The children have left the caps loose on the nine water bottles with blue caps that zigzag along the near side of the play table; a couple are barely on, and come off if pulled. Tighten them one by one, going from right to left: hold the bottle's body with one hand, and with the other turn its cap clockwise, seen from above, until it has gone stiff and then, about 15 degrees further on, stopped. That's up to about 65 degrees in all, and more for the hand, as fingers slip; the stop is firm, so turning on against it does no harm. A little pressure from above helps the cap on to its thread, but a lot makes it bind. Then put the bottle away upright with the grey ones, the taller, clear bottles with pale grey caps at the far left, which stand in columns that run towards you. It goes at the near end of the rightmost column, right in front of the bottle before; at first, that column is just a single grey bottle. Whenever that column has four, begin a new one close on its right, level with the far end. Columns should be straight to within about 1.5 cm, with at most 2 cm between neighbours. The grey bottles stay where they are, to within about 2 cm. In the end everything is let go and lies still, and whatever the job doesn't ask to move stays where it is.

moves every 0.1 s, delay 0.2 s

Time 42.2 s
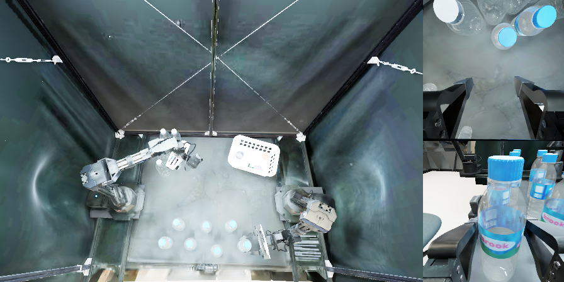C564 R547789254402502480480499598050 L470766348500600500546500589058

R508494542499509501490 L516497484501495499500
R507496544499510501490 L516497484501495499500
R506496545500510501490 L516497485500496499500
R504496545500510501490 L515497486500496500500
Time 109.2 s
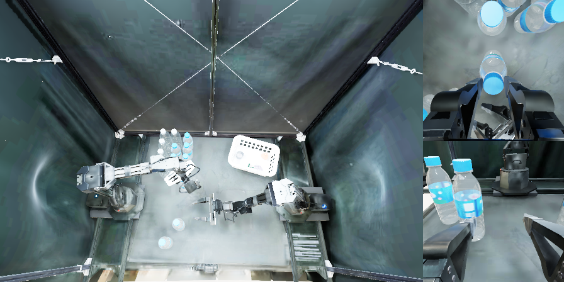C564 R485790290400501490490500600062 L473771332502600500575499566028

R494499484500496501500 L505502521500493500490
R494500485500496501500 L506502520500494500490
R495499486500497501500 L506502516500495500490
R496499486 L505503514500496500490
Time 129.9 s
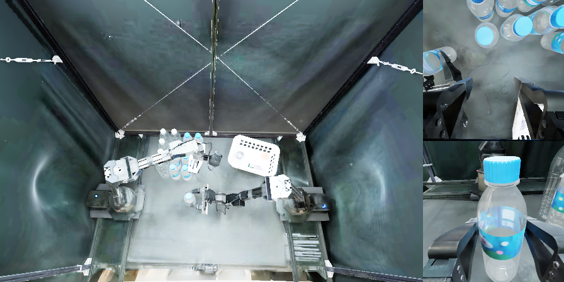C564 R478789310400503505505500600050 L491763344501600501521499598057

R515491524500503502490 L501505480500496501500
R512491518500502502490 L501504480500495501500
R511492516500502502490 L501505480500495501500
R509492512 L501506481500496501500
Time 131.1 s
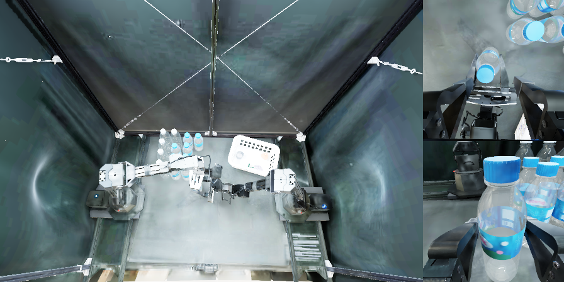C564 R485788325401503512512499599050 L491766327500600500507500600057

R503493502 L500511497
R503493502 L501512497
R503493502 L501513498
R503493502 L501510498
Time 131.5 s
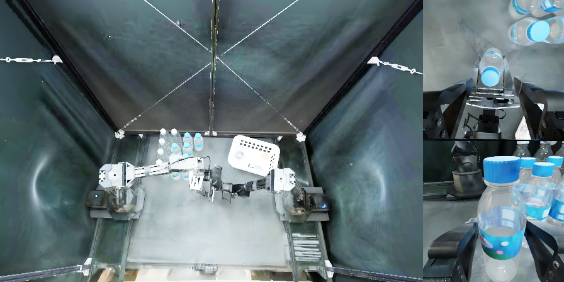C564 R485788326401502513513500599050 L491768327500600500507500600057

R503495501 L501507499
R502498500 L501506499
R501498501 L501505499
L500506500
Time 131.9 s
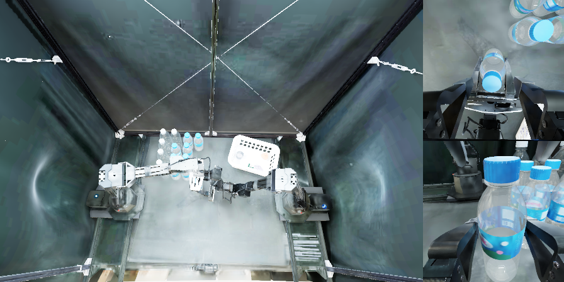C564 R486787326401501513513500599050 L491769327500600500507500600057

L501505500
L501504500
L501504500
L500503499
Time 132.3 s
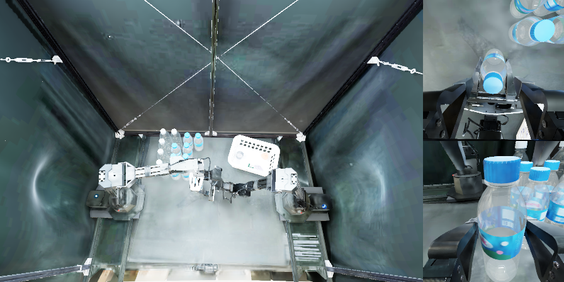C564 R486786326401501513513500599050 L491770326500600500507500600057

L500503500
hold
hold
hold
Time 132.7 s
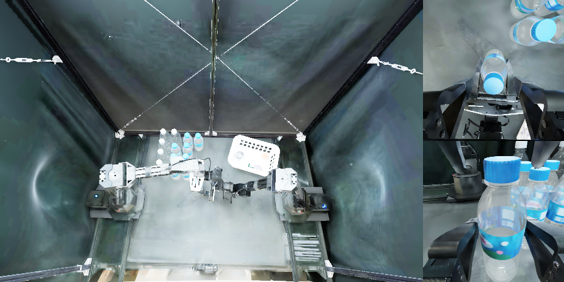C564 R486786326401501513513500599050 L491770326500600500507500600057

hold
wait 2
L501500500500499500490
L502500500500499500490
L502499500500500500463
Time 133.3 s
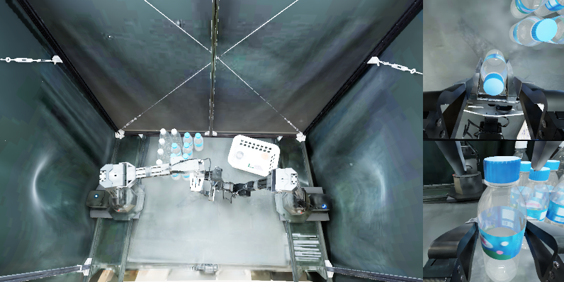C564 R486786326401501513513500599050 L491771326499600500507500600054

L502497500500500499467
L502496501501500499481
L502496500501500499489
L502497500500500499489
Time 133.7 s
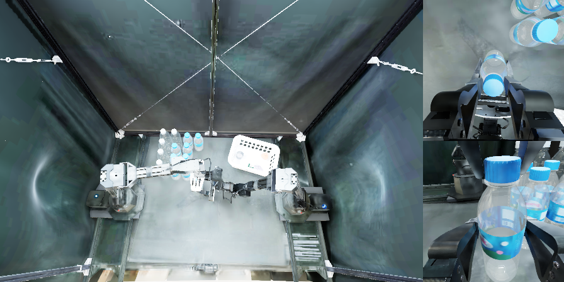C564 R486786326401501513513500599050 L491771326499600500506500600028

L503498501500500499489
L503498501500519499490
L503498501500538499490
L503498501500548499490
L503498501500550499490
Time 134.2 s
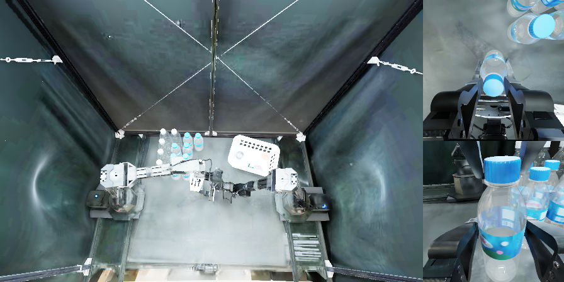C564 R486786326401501513513500599050 L491771326498600500528500596028

L503498500499550499490
L502498500499551499490
L502498500499551499490
L502498500499551498490
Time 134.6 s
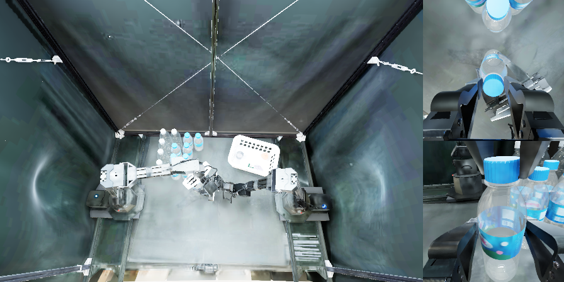C564 R486786326401501513513500599050 L492771327498600500581501559028

L502498499500532498490
L501498498500515499490
R499500498501500500514 L500498497500506499490
R499500498501500500515 L500498497499504499490
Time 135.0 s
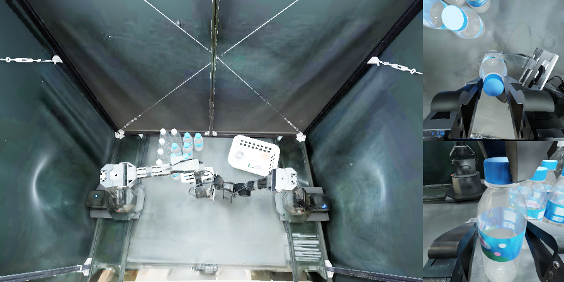C564 R487786327401501514514501599049 L493771327499600500598501522028

R499500498500500500512 L499498498
R500504500 L498498499
R500504500 L498498499
R500504500 L499497499
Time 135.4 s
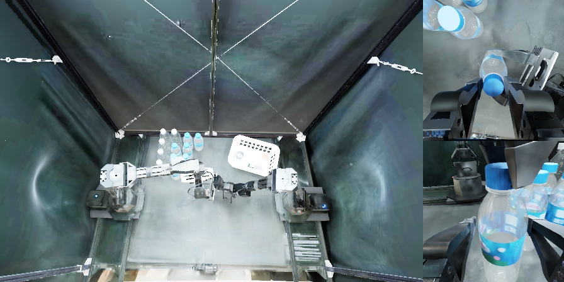C564 R486785326401500513513500599062 L493772326499600500598501518028

R500504500 L500496500
R500503499 L500496500
R500502500 L500497500
R500503500 L500498500
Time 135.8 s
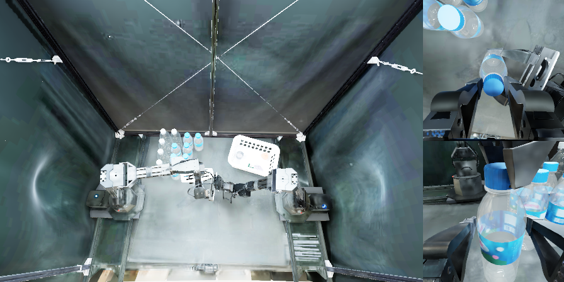C564 R486786326401500513513500599062 L493772326499600499598501518028

hold
hold
hold
hold
hold
R500502501
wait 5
R505501502 L500500504501498500490
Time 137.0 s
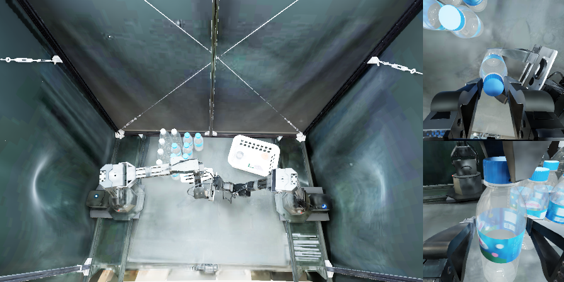C564 R486786326401501513513500599062 L493771326499600499598501518028

R510501504500502500500 L499500507501496500490
R519504508500504500500 L499500513500493500490
R526505511500505500500 L498500520500490500490
R532503513500505500500 L500500528500488500490
R535501516500506500500 L503500533500486500490
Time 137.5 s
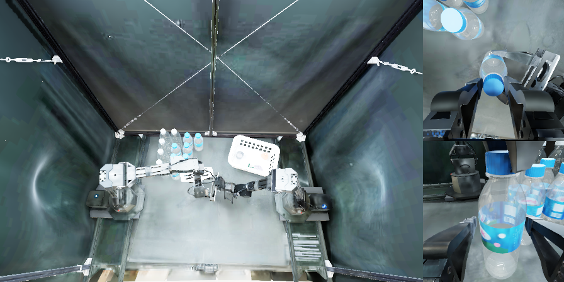C564 R490788327401501516516500599063 L493771329500600500597501523028

R533501513500505500500 L507501537500484500490
R531501510500504500500 L509504541500484500490
R526502504 L509504543500483500490
R523502500 L508503543500483500490
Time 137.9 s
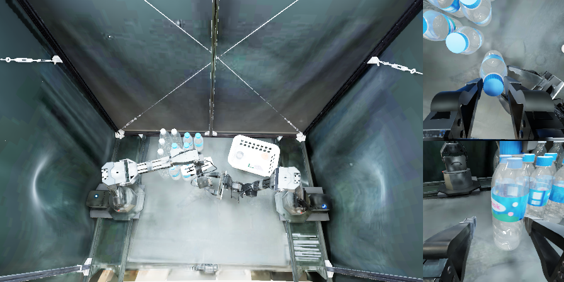C564 R501789331402501521521500598063 L493770340500600500592500539028

R518502495500499500500 L506503544500483500490
R514501491 L504504544500483500490
R511502488500497500500 L501504544500483500490
R508502485500496500500 L498503544500484500490
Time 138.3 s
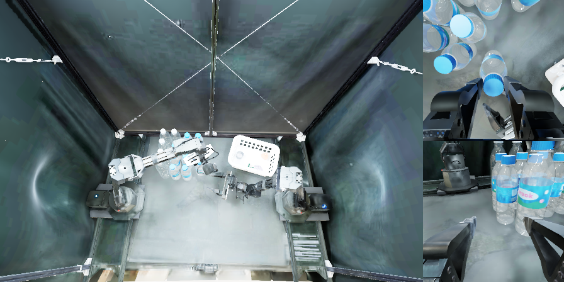C564 R506790331402500521521500598063 L495770355501600500582499557028

R505502485500495499500 L495503542500486500490
R504502485499495499500 L494502538500488500490
R504502490499497499500 L496503526500492500490
R504502491 L496503521500493500490
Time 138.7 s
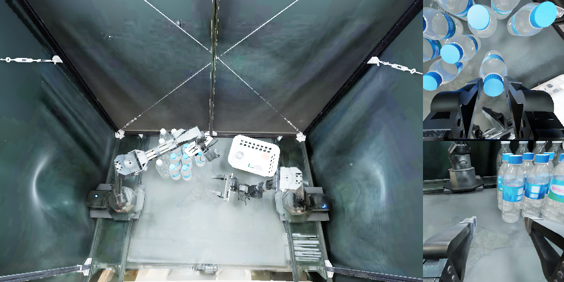C564 R507790327401500517517499599063 L493770368501600500572499569028

R503503491499498499500 L496503519500494500490
R503502493 L498503516500495500490
R504503493499498499500 L497506515500496500490
R504504492 L498509513500496501490
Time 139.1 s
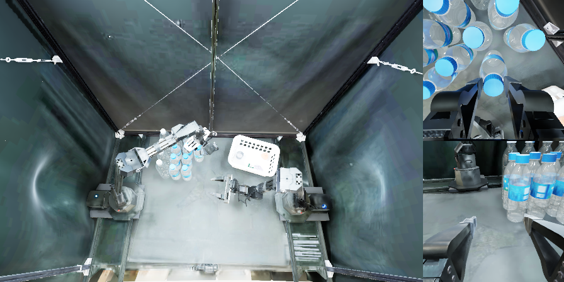C564 R507790324401500515515499599063 L491771374501600501568499574028

R504504492 L499508510
R503504492499498499500 L499509508
R503504493 L500510507
R503504495 L500509506
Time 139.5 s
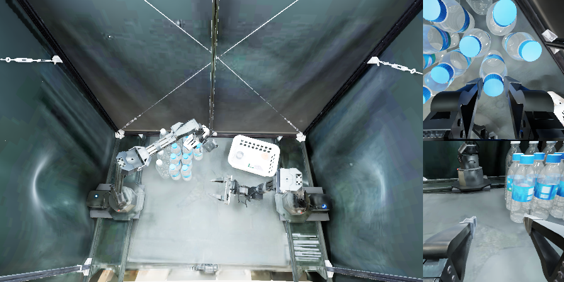C564 R506790322401499513513499599063 L490772377501600501566499575028

R504505496 L498512505
R504505498 L497514505
R504505498 L498516504
R504505498 L498516504
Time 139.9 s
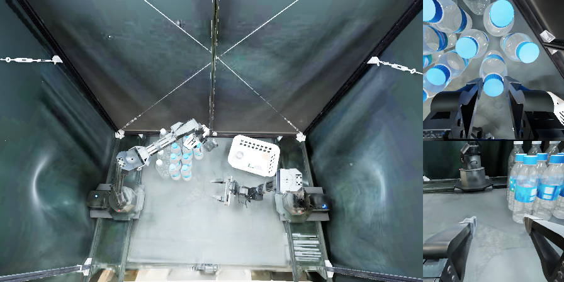C564 R506790322401499512512499599063 L490773377502600501566498575028

R504505498 L498512503
R503505499 L498510504
R502504499 L498508503
R501503499 L498508503
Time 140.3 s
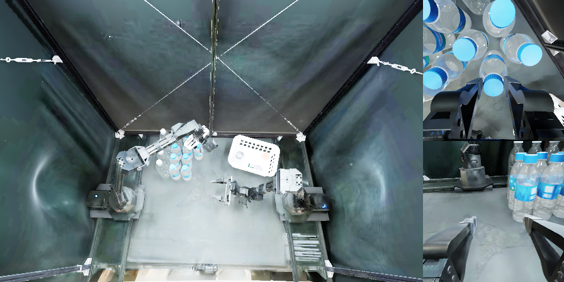C564 R507790321401500512512500599063 L490775378502600501566498575028

L498508503
L498508502
L499506502
L499504501
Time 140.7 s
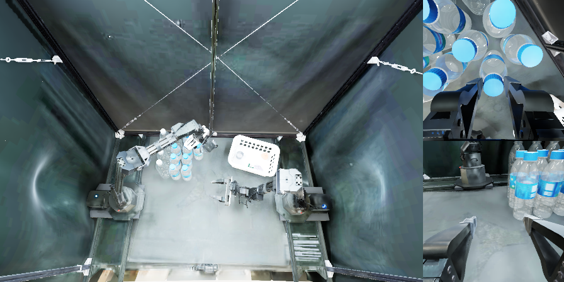C564 R507791321401501512512500599063 L490776378501600501565498576028

L499502501
hold
hold
hold
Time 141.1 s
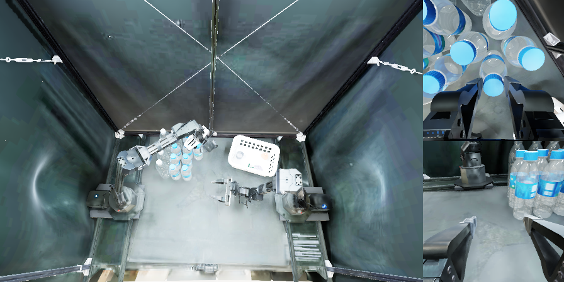C564 R507791321401501512512500599063 L490777378501600501565499576028

hold
L500500500499499500520
L500500500499500500520
L501500500500500499514
hold
L501493499
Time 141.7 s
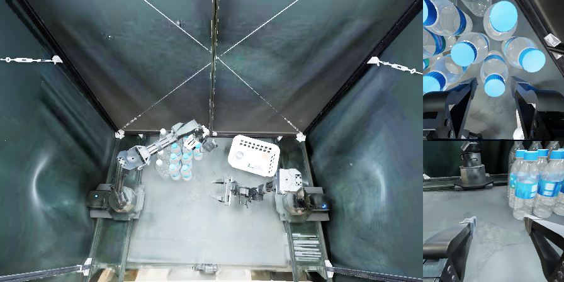C564 R507791321401501512512500599063 L489777379501600500565499576047

L500486497
L501476490
L502469483
L504470472
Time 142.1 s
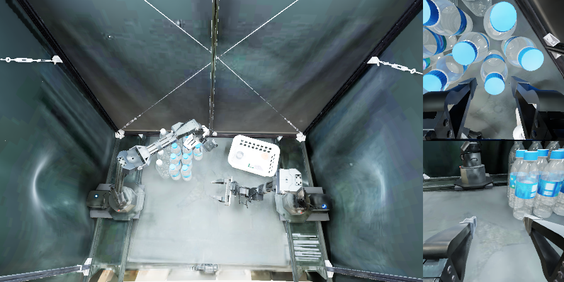C564 R507791321401501512512500599063 L489775378500600500564500577047

L505473463
L505482458
L503491455500501500500
L502496455
